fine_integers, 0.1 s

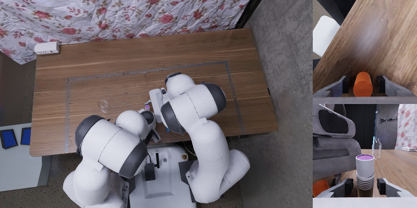R 395 -3 48, -10 95 -30, 99 10 -1, 44. L 288 10 15, 0 1 -100, 89 46 1, 45. Camera 75 -7 1195, 29 -4 -96, -15 -99 0
39491,-300,4849,-13402,-14816,-9814,4405,28826,1031,1524,16285,26861,133,4474

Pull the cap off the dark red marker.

39729,-2703,5919,-14087,-14815,-9760,4492,28838,1078,4437,16590,26592,-109,4487
